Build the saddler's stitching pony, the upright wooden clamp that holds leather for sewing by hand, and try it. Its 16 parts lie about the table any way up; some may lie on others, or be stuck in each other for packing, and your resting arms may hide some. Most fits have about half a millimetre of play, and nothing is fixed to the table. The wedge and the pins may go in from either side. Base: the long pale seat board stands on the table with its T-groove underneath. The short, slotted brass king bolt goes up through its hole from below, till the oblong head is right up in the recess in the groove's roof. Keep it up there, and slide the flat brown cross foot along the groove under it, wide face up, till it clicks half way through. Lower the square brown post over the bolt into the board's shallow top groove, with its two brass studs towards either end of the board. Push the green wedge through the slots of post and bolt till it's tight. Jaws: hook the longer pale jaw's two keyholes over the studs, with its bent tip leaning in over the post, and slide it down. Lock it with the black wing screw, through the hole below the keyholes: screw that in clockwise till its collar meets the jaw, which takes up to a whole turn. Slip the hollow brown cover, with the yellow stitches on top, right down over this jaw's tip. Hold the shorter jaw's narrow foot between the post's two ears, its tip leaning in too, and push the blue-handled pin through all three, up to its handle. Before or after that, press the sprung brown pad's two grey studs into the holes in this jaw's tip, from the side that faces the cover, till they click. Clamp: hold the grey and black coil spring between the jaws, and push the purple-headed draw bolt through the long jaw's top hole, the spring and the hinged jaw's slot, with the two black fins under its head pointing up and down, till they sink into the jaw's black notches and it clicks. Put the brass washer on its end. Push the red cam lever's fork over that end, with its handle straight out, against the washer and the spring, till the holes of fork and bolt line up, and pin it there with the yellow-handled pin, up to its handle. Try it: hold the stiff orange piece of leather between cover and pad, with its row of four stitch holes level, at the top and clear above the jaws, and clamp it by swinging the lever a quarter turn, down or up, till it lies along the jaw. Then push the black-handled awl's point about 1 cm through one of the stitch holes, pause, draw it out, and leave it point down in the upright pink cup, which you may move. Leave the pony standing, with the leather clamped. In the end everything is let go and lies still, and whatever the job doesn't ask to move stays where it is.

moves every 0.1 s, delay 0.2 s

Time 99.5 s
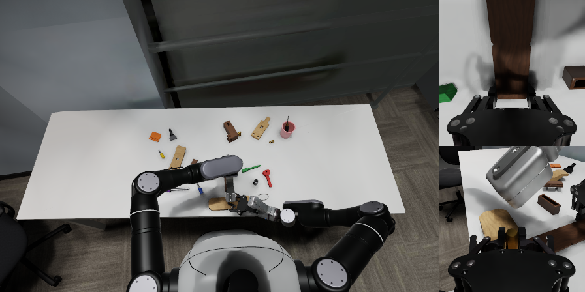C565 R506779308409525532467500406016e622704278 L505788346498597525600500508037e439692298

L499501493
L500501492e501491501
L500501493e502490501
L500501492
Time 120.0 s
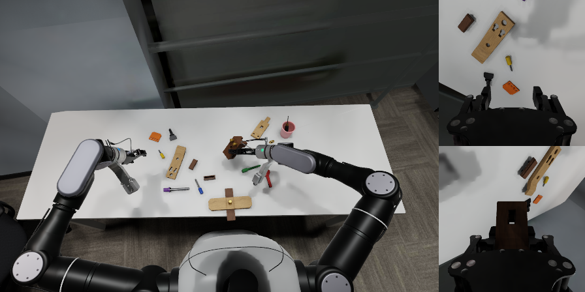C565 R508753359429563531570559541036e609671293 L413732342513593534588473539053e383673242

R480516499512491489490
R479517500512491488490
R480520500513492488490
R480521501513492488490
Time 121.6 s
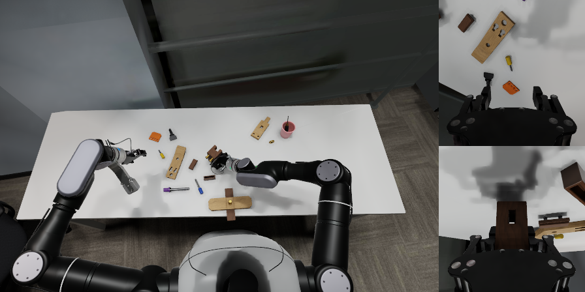C565 R489778359447571545565501576036e583681305 L413732342513593534588473539053e383673242

R499508500
R499508499
R499505499
R499502500e503507499
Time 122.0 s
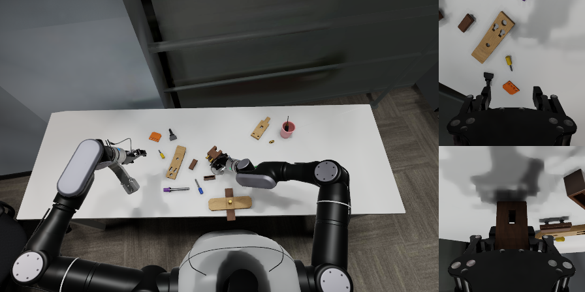C565 R489780359447571546565501576036e583683305 L413732342513593534588473539053e383673242

Re503506499
hold
hold
hold
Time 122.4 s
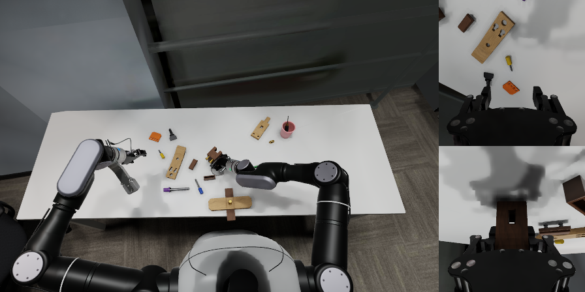C565 R489781359446571545565501576036e583684305 L413732342513593534588473539053e383673242

R499500501
R500502500
R500503500
R499503500
R499503500
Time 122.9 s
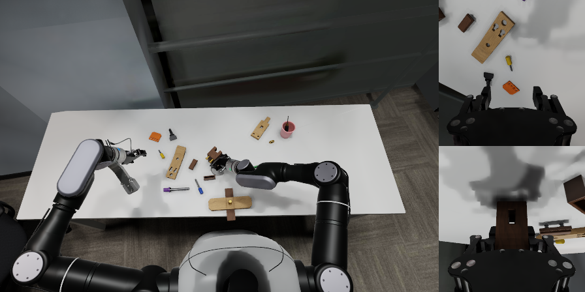C565 R489782359447571545565501576036e583685305 L413732342513593534588473539053e383673242

R499503499
R500503498
R500500500
hold
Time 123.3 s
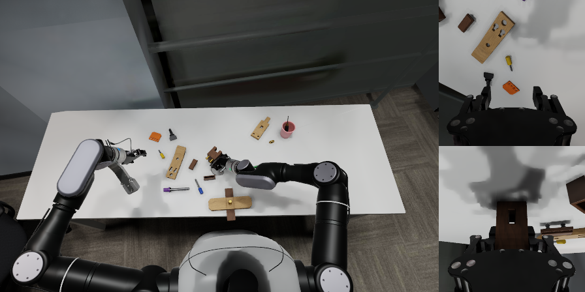C565 R489782360446571546566501575036e583685305 L413732342513593534588473539053e383673242

hold
hold
hold
R500500499500500500516
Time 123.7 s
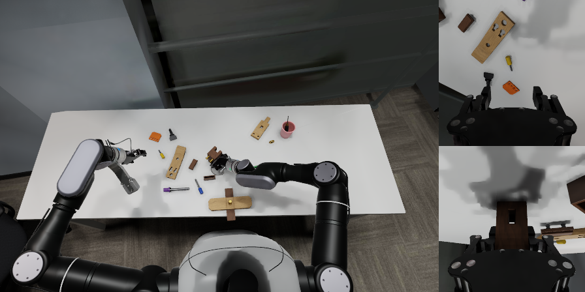C565 R489782360446571546565501576036e583685305 L413732342513593534588473539053e383673242

R500500500500500500516
R500500500500500500515
hold
hold
hold
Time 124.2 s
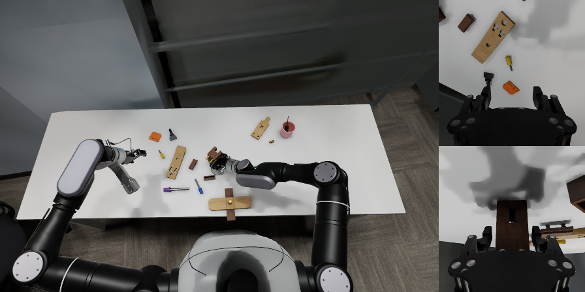C565 R489782360446571546565501576051e584684305 L413732342513593534588473539053e383673242

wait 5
R508490492 L510503502502506502510
R516480484 L520507504504512503510
R516480486 L521507502503512502507
R521484490500497498500 L523509502502512502500
R529485492499493495500 L529511504503514503500
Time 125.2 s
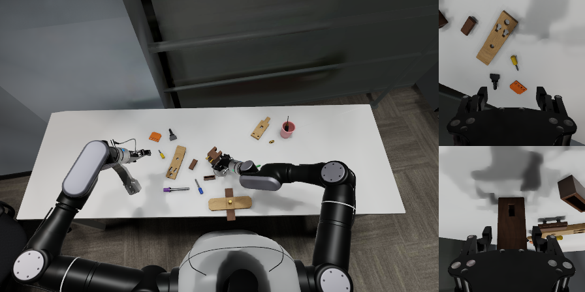C565 R493776356446571546565501576051e589680303 L418733343515592536593474527062e383673244

R526488496499494495500 L526511502502512503500
R523489497500493494478e519490490 L527513502502512503500
R524491495499490493478e519491490 L531514504503513503500
R525489498499491493485 L534516504503513502500
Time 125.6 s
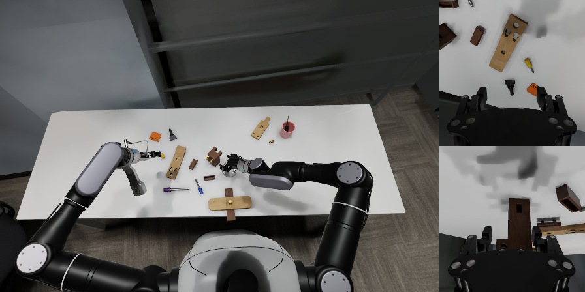C565 R505772353448576538556497583039e597673300 L430738346517591538597478508063e385672248

R524490499499491493500 L534516504503512502500
R525492497499490493500 L534517504502511502500
R527493499499490492500e514494491 L536517503502512503500
R518495501500495495500e512501493 L523511501501508502500e505506514
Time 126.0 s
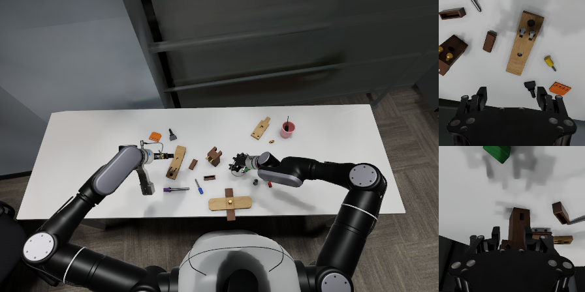C565 R513769351450581530544494589030e602669297 L441743348521590539598480493063e386672254

R513495501499495496500 L524511501501508501500e505507514
R516497496499491494500 L529514504503510501500
R523495499499491492500 L535518504503511502500
R516497500499495495500e508501495 L524512502501507502500
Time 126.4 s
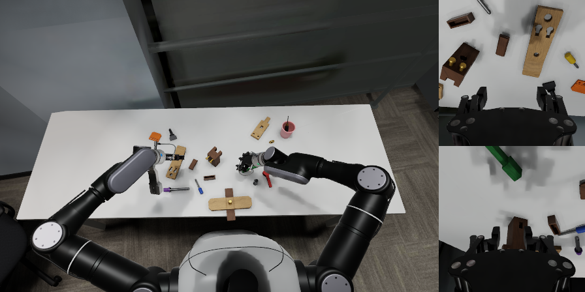C565 R521767350455586522532492595030e605667295 L453749350524589540596484478063e390673261

R513498501500494495500e507505497 L524511502501508502500
R512500497499491495500 L529513505503511502500
R516499498499490493500 L535517504503513502500
R511499500499495495500 L522511502501507502500
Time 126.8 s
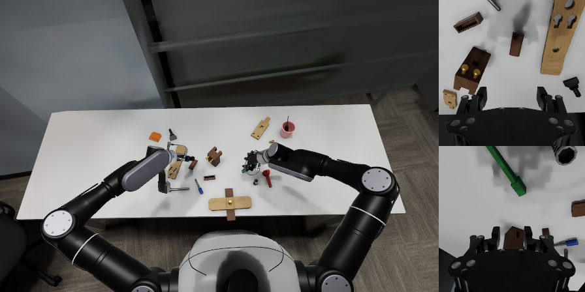C565 R526766349459589517522491597030e606666294 L462753352526588539594487467063e393673267

R509500500499494495500 L522510502502508502500
R510503498499490492500e496502503 L529512505504512502500e514509518
R511503500499490492500e498504503 L529514503502512502500e514510518
R504505498498489493500 L528513503502513503500
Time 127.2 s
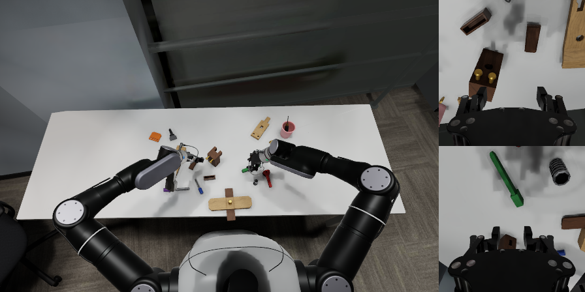C565 R531767349467594511507491599030e603664295 L473758354529587539587493452063e399675275

R503508498498486490500 L530513505504517504500
R498511499498484489500 L528517504504515503500
R495512501499485489500e473505514 L521522504502510502500
R490515500499486489500e470509515 L511515501500504501500
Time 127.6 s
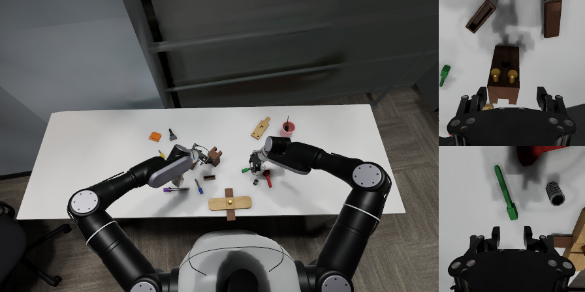C565 R532770348479598503486494599030e596665299 L484763357533587538576499436063e405677281

R486515499498487491500 L504506500
R487511500498490493500
R494511502499495495500
R496510501500497497500
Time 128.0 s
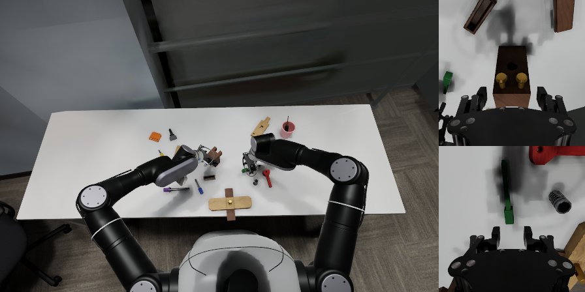C565 R527775348490600498470499595030e586667303 L485766357533587537575500434063e407679284

R497510500
R497508500500498499500
R498508500
R498508500500498499500
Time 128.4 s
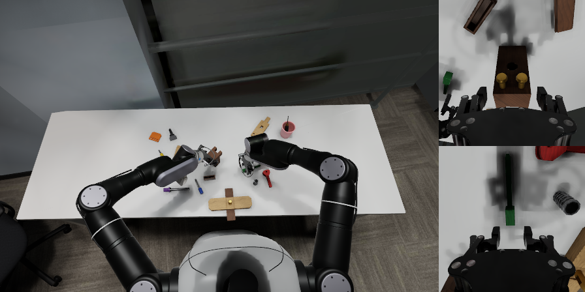C565 R525779348492600498467500595030e581669304 L486766357533587537575499434063e407679284

R498508501500498498500
R498505501
R499503500
hold
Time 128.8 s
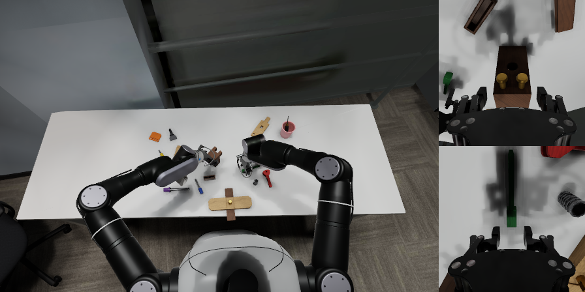C565 R524781348494600498466500594030e579670305 L486766357533587537575499434063e407679284

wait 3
L502507502
L503512503
L502513502501500500500
L501511502
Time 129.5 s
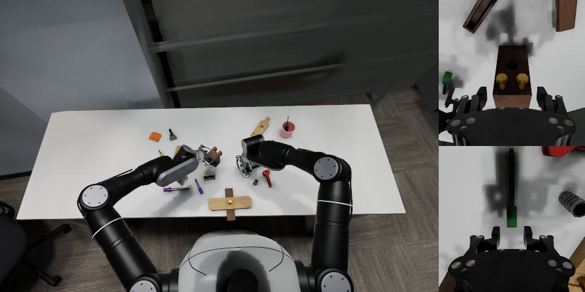C565 R524781348494600498466500594030e579670305 L487769358533587537575499434063e408680285

L501509501
L501508502
L501508502
L501508502
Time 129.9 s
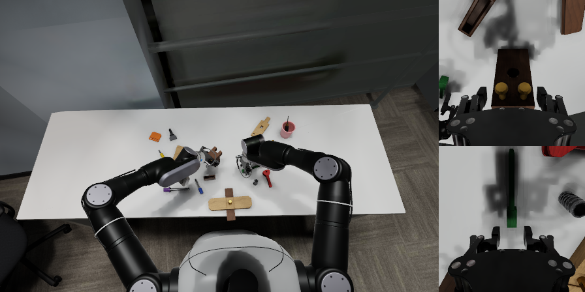C565 R524781348494600498466500594030e579670305 L487772358533586538575500434063e409682286

L501508501
L500506501
L499503500500500501460
L499501500500500501460
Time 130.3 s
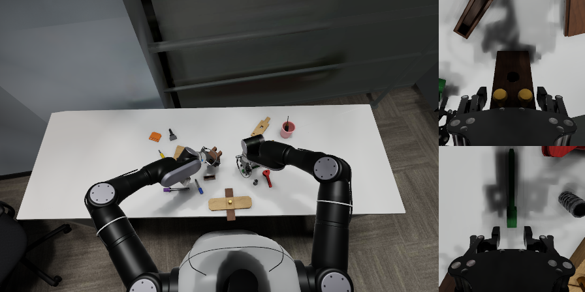C565 R524781348494600498466500594030e579670305 L488774359533586538575500434063e411683286

L499500500500500500460
L499500499500500500460
L499501500500500500460
L499501500500500500460
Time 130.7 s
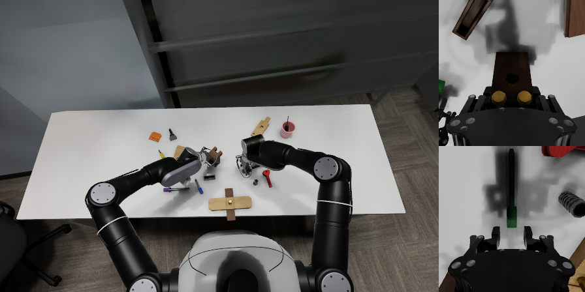C565 R524781348494600498466500594030e579670305 L488774359533587538575500434048e411683286

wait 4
L501484496
L502468493
L509468485501509499490
L512480477501517499490
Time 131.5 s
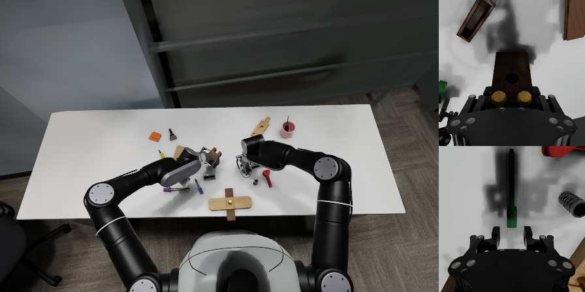C565 R524781348494600498466500594030e579670305 L487770357532587537575500434048e409681285

L511490468500517500490
L511490467500514500490
L511490471500512500490
L510490472500511500490
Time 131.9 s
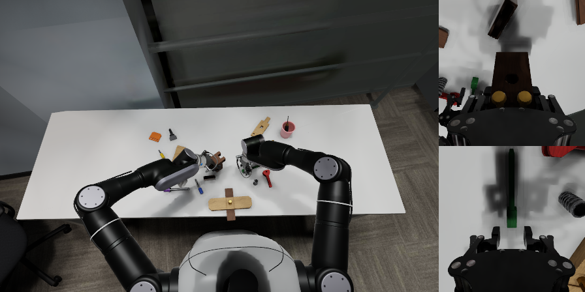C565 R524781348494600498466500594030e579670305 L492764345541587529559499419048e406676282

L511490469501511500490
L513490465500512500490e492499493
L508493479500508500490e495502496
L509492480501507499490
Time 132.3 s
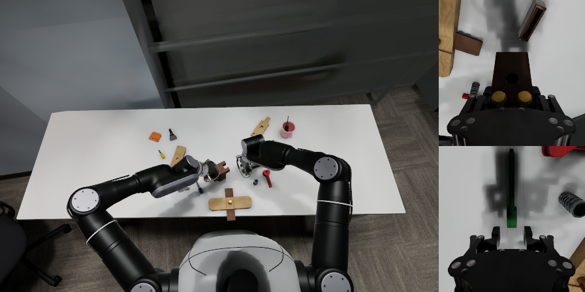C565 R524781348494600498466500594030e579670305 L497761332544587521544499410048e404674280

L511491472501510499490
L514489464500513499490
L508493480500507499490
L508494481500508500490
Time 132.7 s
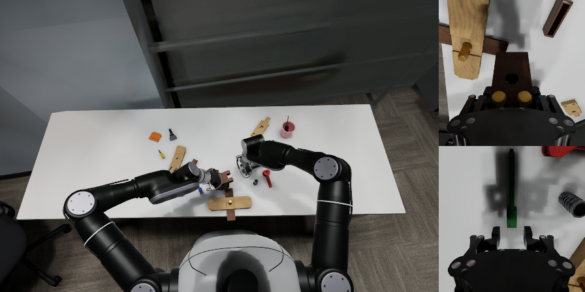C565 R524781348494600498466500594030e579670305 L501758322547587516533499405048e402673278

L509493476500511500490
L511492474501512500490
L507495486501507499490
L506496488500507499490
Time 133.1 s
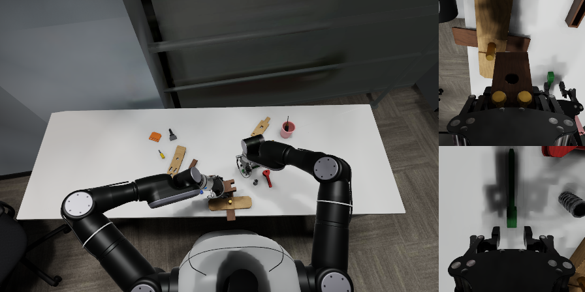C565 R524781348494600498466500594030e579670305 L504756313549587509519499402048e402671278

L505497487500507500490
L506496487501507500490
L505496489501507500490
L504497493500505500490
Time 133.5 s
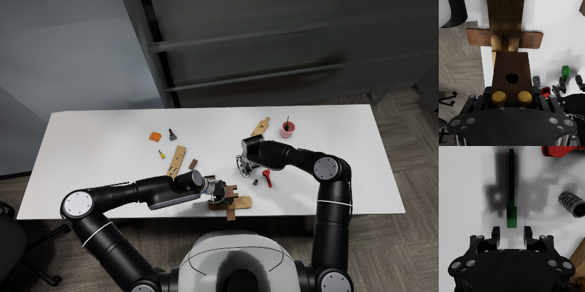C565 R524781348494600498466500594030e579670305 L506756308550587505510499401048e403670278

L503501496
L502504499
L501506499
L502507499
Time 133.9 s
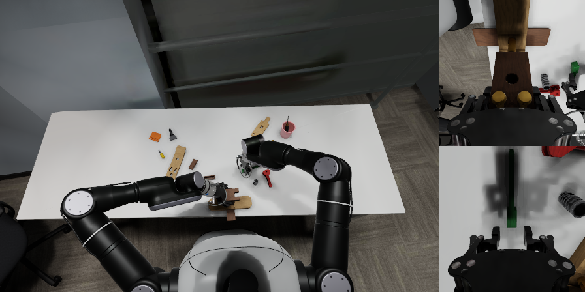C565 R524781348494600498466500594030e579670305 L506757307550587503507499400048e403670279

L502505499
L502502499
hold
hold
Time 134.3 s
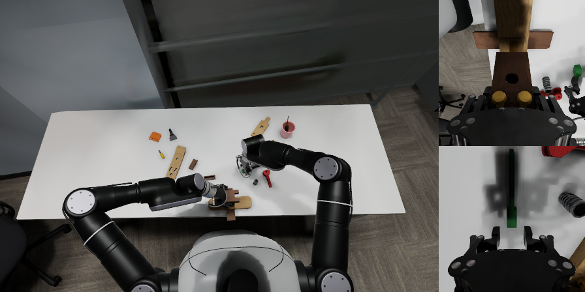C565 R524781348494600498466500594030e579670305 L506758306549587503507499400048e404671279

hold
L502500501
L502501501501500499490
L501504501
L500506500
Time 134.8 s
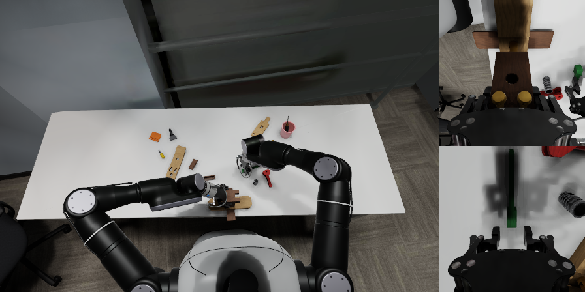C565 R524781348494600498466500594030e579670305 L507759307550587503507500400048e404671279

L499507499
L500506500
L500506500
L500507500
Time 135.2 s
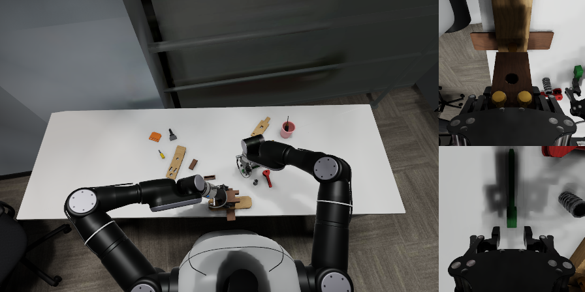C565 R524781348494600498466500594030e579670305 L507761306550586504507500400048e404673280

L500507500
L500507500
L500507500
L500507500
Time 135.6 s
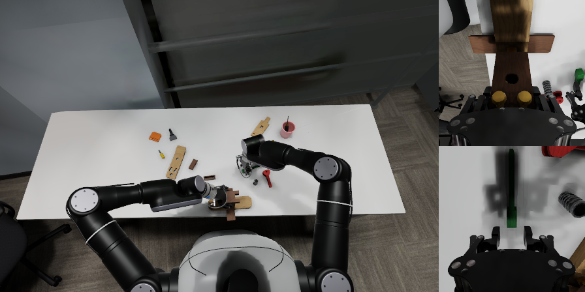C565 R524781348494600498466500594030e579670305 L507763307550586504507500400048e404674280

L500507500
L500507500
L500504500
hold
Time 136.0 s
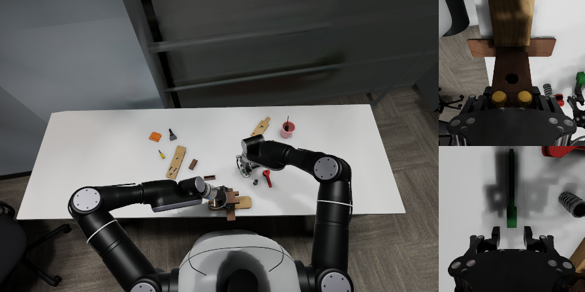C565 R524781348494600498466500594030e579670305 L507766307550586504507500400048e405675281

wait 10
L500501500
hold
L500502500
L500502500
L500502500
L500502500
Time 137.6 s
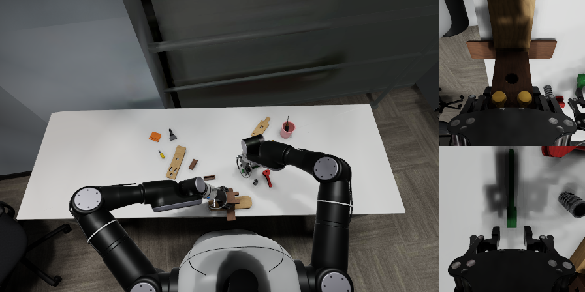C565 R524781348494600498466500594030e579670305 L507767307550586504507500400048e405675281

L500502500
L500502500
L500502500
L500502500
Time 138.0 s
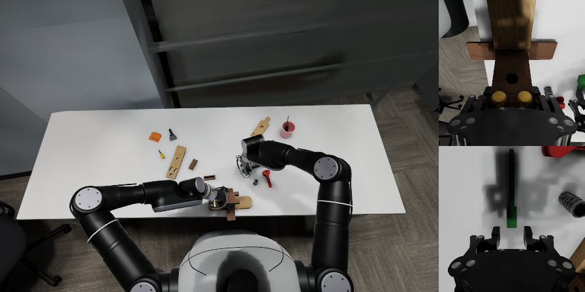C565 R524781348494600498466500594030e579670305 L507768307550586504507500400048e405676281

L500502500
hold
L500502500
L500502500
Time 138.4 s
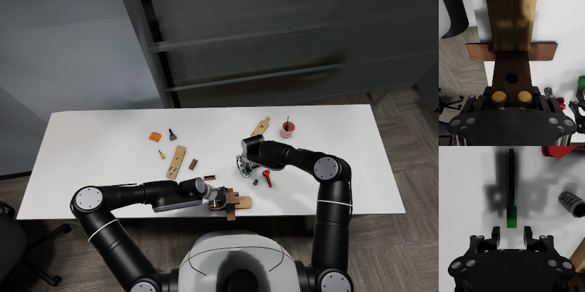C565 R524781348494600498466500594030e579670305 L507768307550586504507500400048e405676282

L500502500
L500502500
L499502500
L499502500
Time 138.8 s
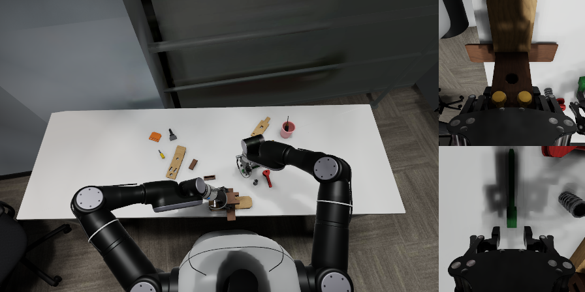C565 R524781348494600498466500594030e579670305 L507769307550586504507500400048e405676282

hold
hold
L500500500
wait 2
L499499500
hold
L499500500500500500516
L499500500500500500516
L499500500500500500514
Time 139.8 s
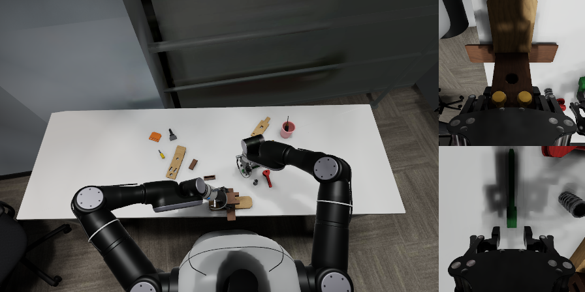C565 R524781348494600498466500594030e579670305 L507769307550586504507500400049e405676282

hold
hold
hold
hold
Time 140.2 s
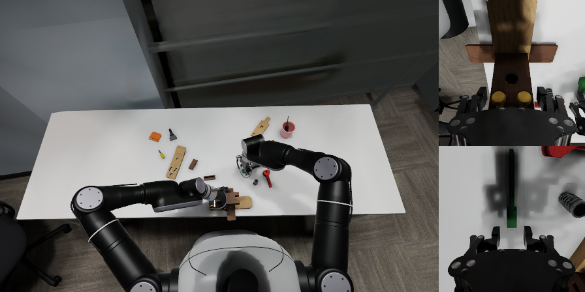C565 R524781348494600498466500594030e579671305 L507769307550586504507500400062e405676282

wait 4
R500507500
R500512500499499500500
R500513499
R500510499
R500509500
R500508501
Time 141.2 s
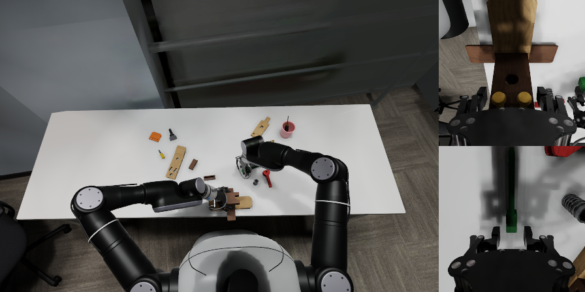C565 R524785347494600497465501594030e578673306 L507769307550586504507500400062e405676282

R500508500
R500508500
R500508500
R501506501
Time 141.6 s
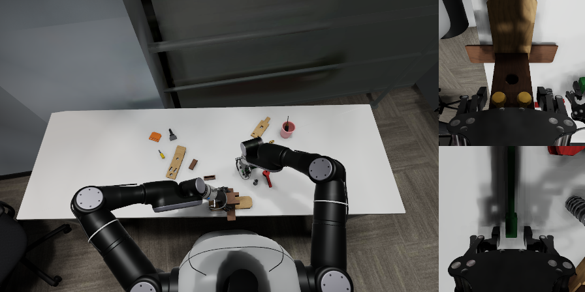C565 R524788347494600497465501594030e577675306 L507769307550586504507500400062e405676282

R500503501500500500470
R500501501500500500470
R500500500500500500481
R500500500500500500487
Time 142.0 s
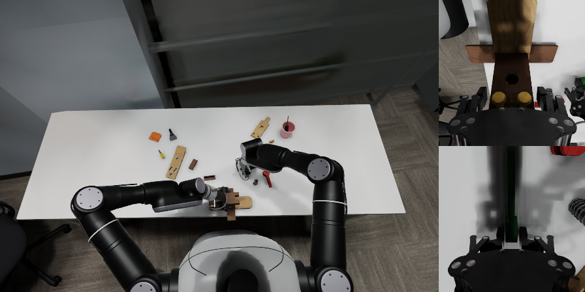C565 R524790348494600497465501594014e577676306 L507769307550586504507500400062e405676281

R500500500500500500487
R500500500500500500487
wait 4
R503483499 L494482500
R506465499 L487464500
R509468501500506500490 L479465508501500498500
R508482501500511500490 L473476513502500497500
